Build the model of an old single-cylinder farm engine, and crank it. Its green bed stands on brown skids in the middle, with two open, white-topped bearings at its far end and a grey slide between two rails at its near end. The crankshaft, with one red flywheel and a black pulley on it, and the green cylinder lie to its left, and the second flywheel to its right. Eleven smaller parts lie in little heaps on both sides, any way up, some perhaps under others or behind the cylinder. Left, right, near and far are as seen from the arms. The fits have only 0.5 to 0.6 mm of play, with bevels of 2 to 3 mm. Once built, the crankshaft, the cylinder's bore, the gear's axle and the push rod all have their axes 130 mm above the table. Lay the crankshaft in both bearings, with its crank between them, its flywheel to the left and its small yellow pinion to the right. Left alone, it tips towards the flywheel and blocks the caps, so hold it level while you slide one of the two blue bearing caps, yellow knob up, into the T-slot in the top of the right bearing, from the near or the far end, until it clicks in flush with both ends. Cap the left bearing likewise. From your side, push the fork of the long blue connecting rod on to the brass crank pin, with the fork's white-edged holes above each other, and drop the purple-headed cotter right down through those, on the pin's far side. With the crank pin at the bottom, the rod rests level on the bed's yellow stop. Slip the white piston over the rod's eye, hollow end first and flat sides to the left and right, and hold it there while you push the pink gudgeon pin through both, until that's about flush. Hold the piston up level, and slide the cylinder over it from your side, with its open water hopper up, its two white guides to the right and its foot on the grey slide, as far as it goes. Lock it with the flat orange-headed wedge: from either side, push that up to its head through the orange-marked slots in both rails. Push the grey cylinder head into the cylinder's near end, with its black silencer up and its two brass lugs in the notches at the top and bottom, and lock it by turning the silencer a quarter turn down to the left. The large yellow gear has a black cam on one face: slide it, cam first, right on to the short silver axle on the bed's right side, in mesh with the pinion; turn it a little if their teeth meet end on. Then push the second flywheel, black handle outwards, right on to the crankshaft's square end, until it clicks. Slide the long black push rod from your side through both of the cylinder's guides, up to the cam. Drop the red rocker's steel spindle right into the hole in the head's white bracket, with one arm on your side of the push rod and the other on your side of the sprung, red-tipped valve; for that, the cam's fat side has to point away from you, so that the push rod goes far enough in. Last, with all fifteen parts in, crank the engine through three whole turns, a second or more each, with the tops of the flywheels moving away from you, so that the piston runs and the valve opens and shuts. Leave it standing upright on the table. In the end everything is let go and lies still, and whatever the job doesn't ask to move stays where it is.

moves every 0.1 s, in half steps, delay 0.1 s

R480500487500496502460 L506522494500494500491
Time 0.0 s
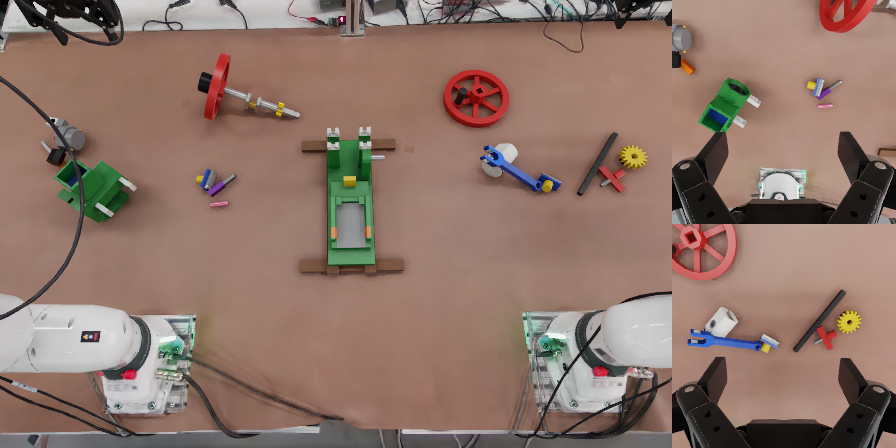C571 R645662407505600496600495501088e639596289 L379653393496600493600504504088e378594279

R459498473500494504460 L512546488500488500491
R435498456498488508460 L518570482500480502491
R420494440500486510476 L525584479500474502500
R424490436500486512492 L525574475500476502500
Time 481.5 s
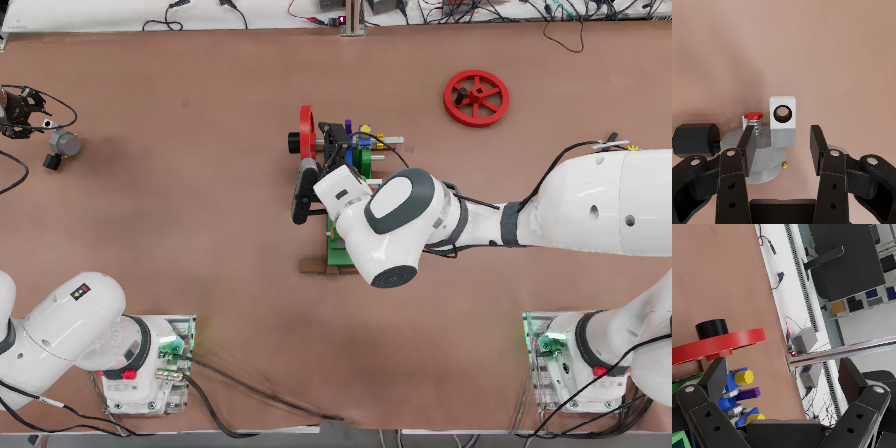C571 R485679356464537586526416547088e609599278 L291738408496595530539474588046e340613301

R482504506
R484504506
R484504506
R484504506
R484504506
R484504506
R486504506
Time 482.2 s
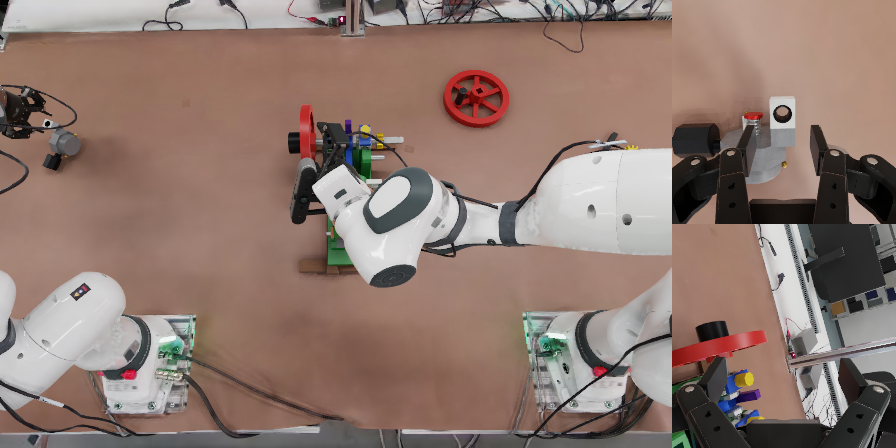C571 R483679357463537586526415547088e608599278 L291738408496595530539474588046e340613301

R490504504
R494502502
hold
hold
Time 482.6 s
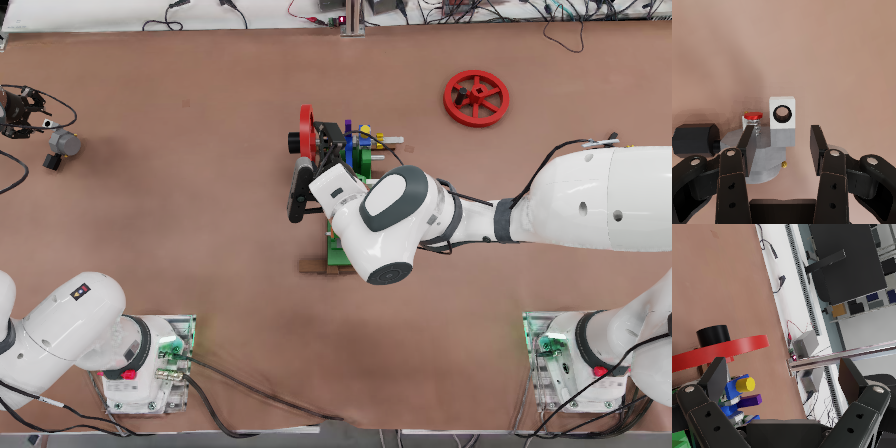C571 R482680357463537585525416547088e608600279 L291738408496595530539474588046e340613301

R502496498
R502498498
R502498498
R502498498
R502498498
R502498498
R502498498
R502498498
R502498498 L500506500
R502498498 L500512502498498500500
R502498498 L500518504
R502498498 L500524508
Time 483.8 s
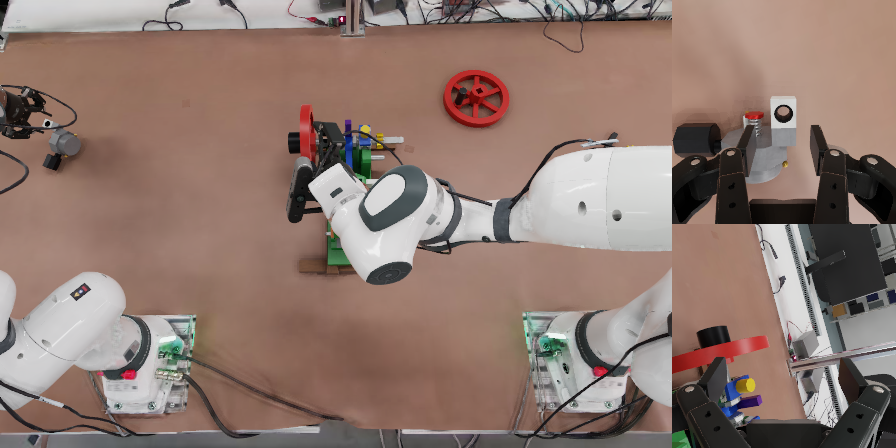C571 R482679357463537585525416547088e607600279 L291738408496595529539475588046e340613301

R502498498 L500528512
R502498498 L500534514
R502498498 L498540514
R502498498 L496544518
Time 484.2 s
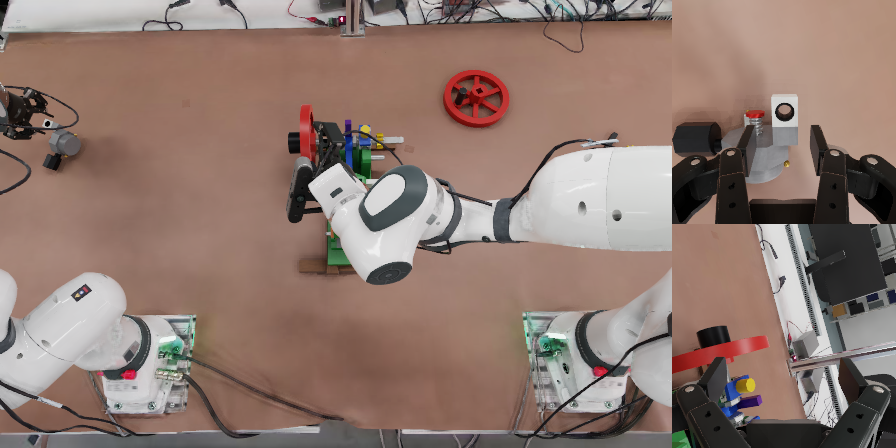C571 R482679357463537585525416547088e607600279 L292740407496596528540475588046e340613302

R502498498 L493544520
R502498498 L493542524
R502498498 L491536526
R502498498 L489536528
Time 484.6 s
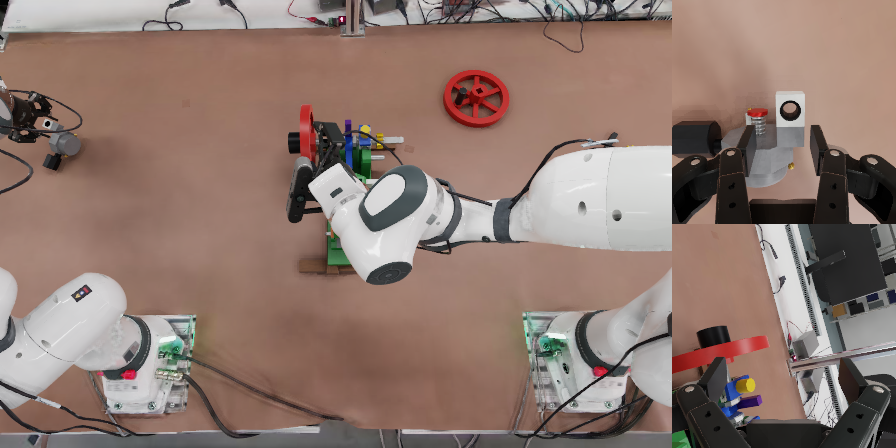C571 R482679357463537585525416547088e607600279 L292743407496596528540476589046e340614303

R504498498 L489536528
R504498498 L489534530
R504498498 L489530528
R504498498 L489526528
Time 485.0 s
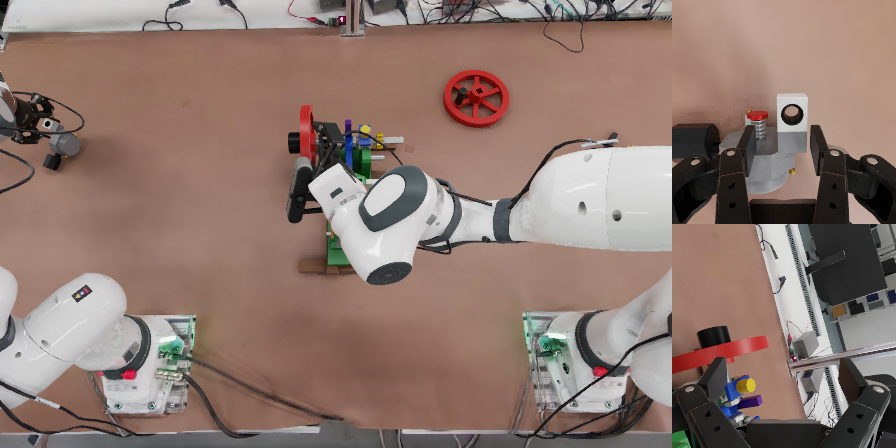C571 R482679357463537585525416547088e607600279 L292745407496596528540476589046e339615304

R504498498 L489524526
R504498498 L489522526
R504500500 L489522526
R504500500 L489522526
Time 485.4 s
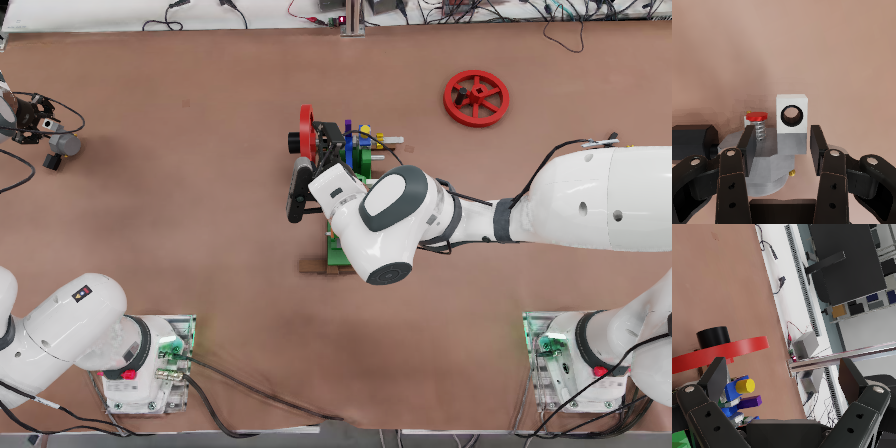C571 R482679357463536585526416547088e608600279 L292745407496596528540476589046e339616304

R504502500 L489522526
R504502500 L489522526
R504502500 L491522524
R504502500 L492518516
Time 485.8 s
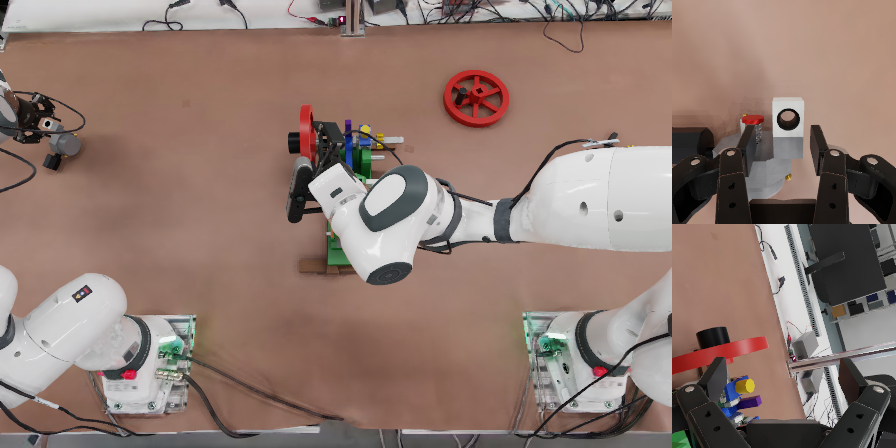C571 R482679357463536585526416547088e608600279 L292747410496596529538474589046e338617305

R504502500 L492510508
L492500502
L494498498
L496496498
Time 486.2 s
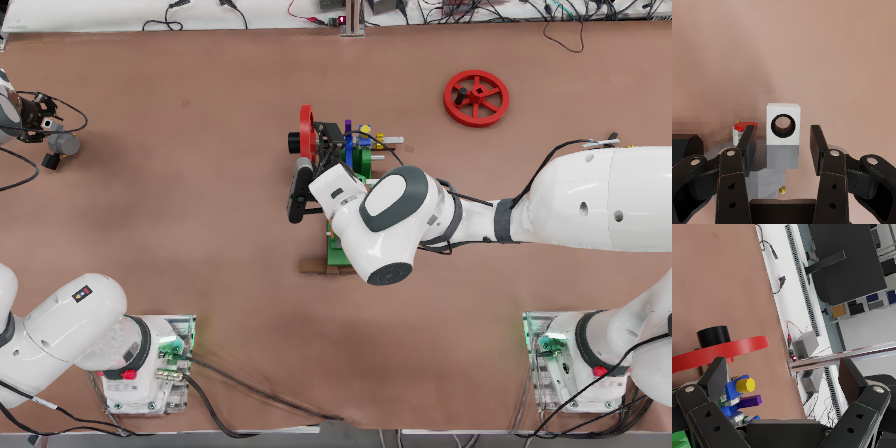C571 R482679357463537585525416547088e608600279 L291748411496595530538474589046e337619307

L496498498
L496498496
L496498496
L496500494
L496498494
L496498494
L496498494
L496498494498502502460
L496498494498502502460
L496498494498500502460
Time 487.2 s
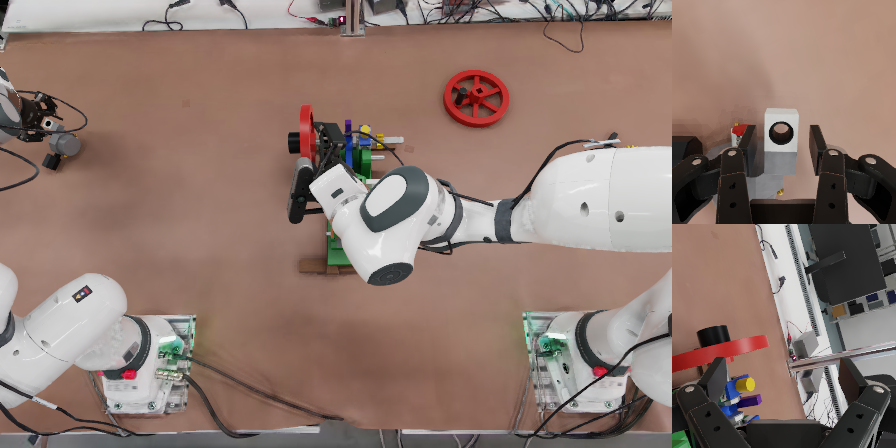C571 R482679357463537585525416547088e608600279 L291748411496595530538474589028e337619307

L496498494498500500472
L496498496498500500475
L498498496498500500475
L498498496498500500475
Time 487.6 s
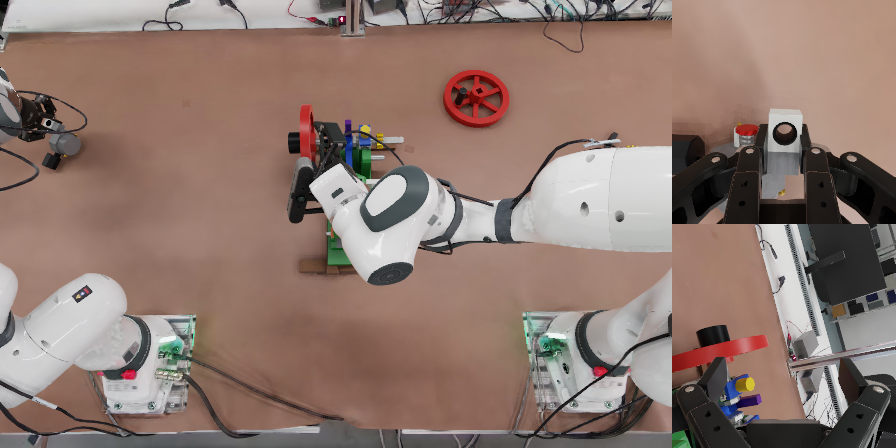C571 R482679357463536585525416547088e608600279 L291748411496595530538474589025e337619307

L498498496
L498498496
L498498496
L498498496
L498498496
L498498496
L498498496
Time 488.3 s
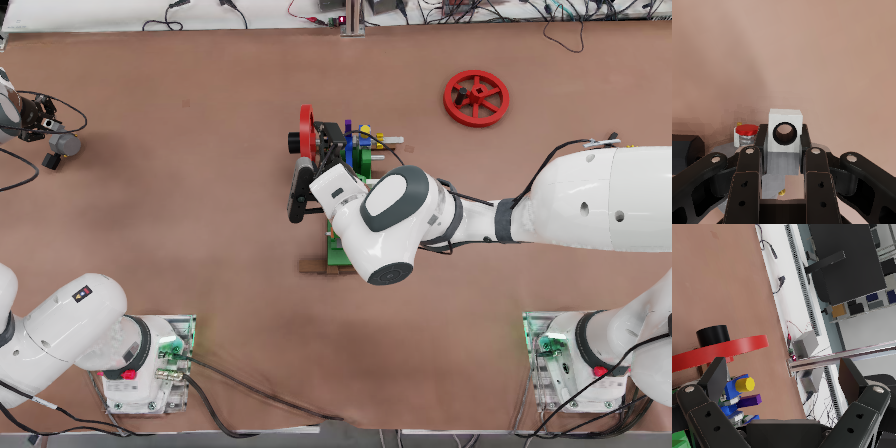C571 R482679357463536585525416547088e608600279 L291748411496596529538475589025e337619307

L498498498
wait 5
L498486498
L500476500
L500458500
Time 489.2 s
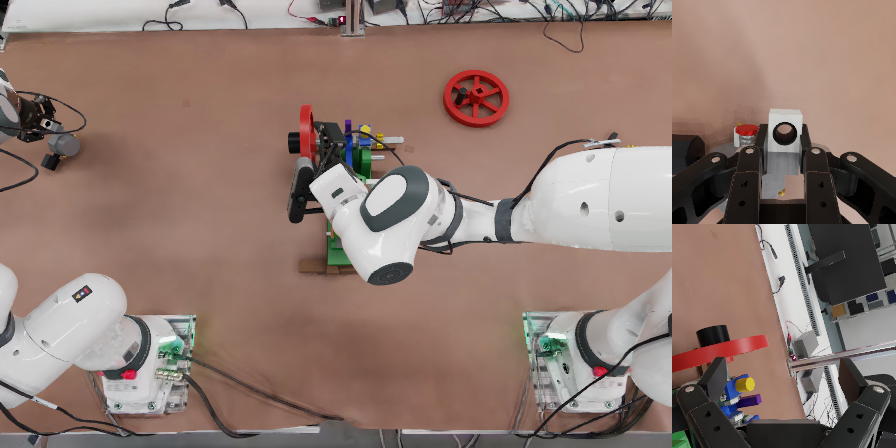C571 R482679357463536585525416547088e608600279 L290748410496596528538475589025e337619306

L504442502
L510418500502508502490
L516398496500512502490
L538378485500522502490
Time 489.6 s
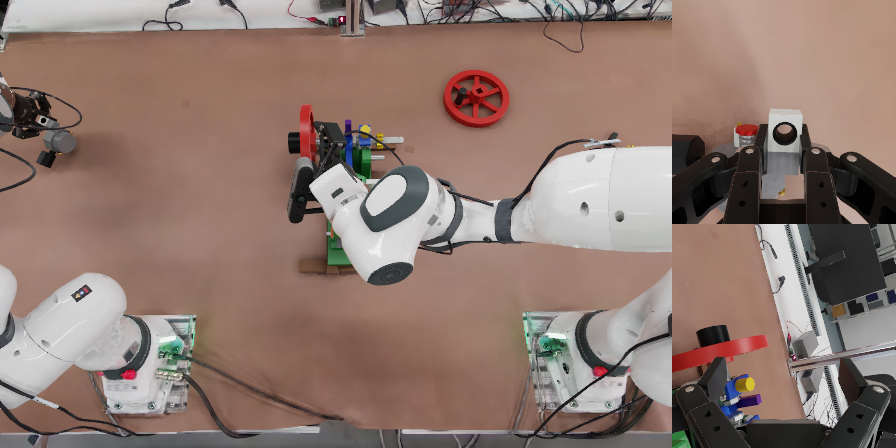C571 R482679357463536585525416547088e608600279 L290742412496596529539475589025e338616304

L559364474498530504490
L585368462498538504490
L609378449498542504490
L618402441500542502490
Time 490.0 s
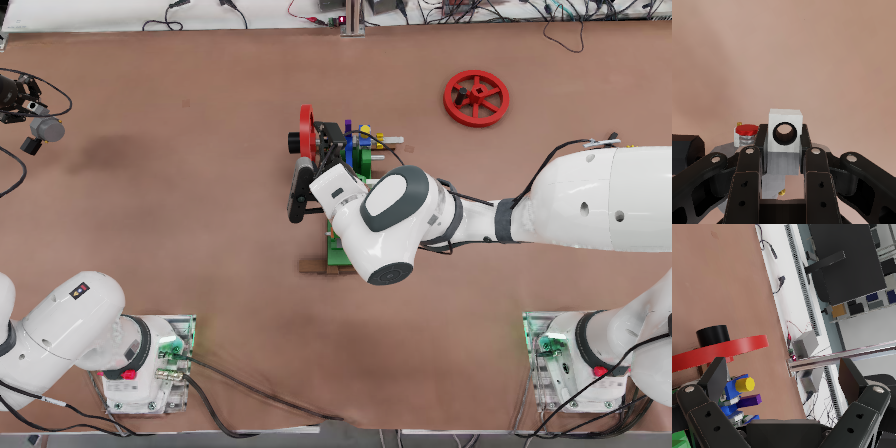C571 R482679357463536585525416547088e608600279 L297725411499596527553478582025e343609298

L618422439500540500490
L602440441500536500490
L596448443502536500490
L595450447502538500490
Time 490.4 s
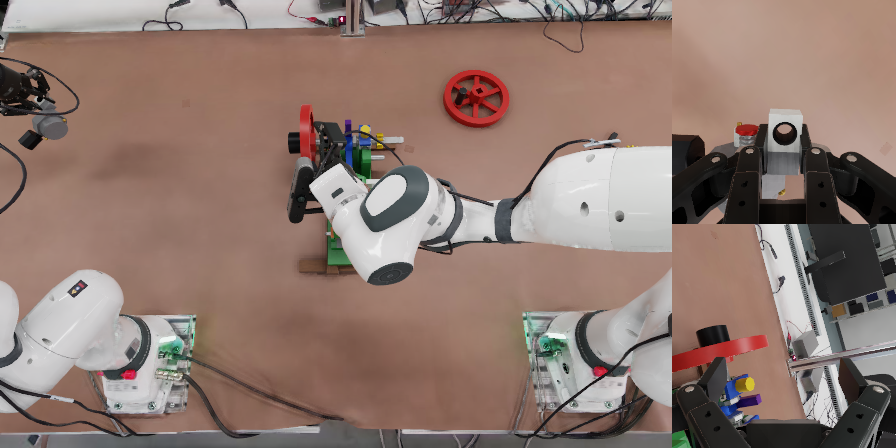C571 R482679357463536585525416547088e608600279 L312715406504597526570479568025e353601290

L583456452502534500490
L587456452504536500490
L591454452504540502490
L577460458504532502490
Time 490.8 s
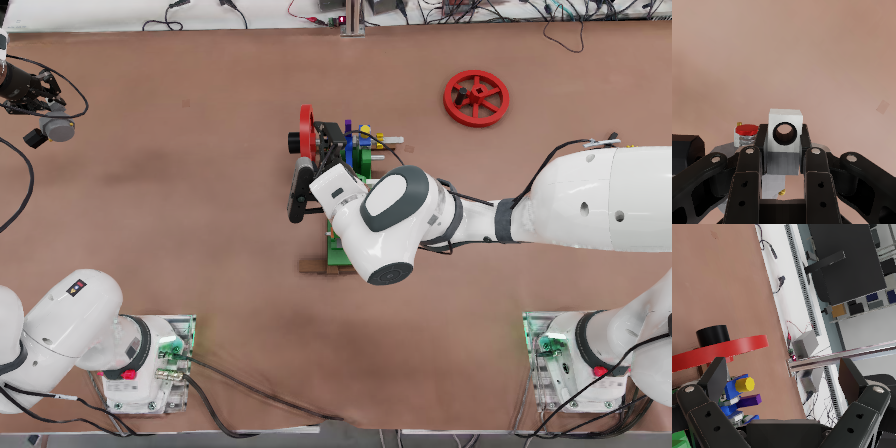C571 R482679357463536585525416547088e608600279 L324711402509597524582479554025e359597285

L579460456504536502490
L583460456506542500490
L591458454508550500490
L597458453508552500490
